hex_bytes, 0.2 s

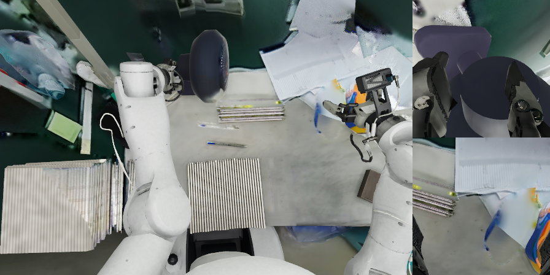R 367 677 232, -27 60 75, 95 2 32, 121. L -102 817 352, 27 84 46, 1 -48 88, 51. Camera 904, 0 99 17, 100 0 0

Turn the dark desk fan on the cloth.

7FD78785B8467FD7CA0008027FB8037F181282C955
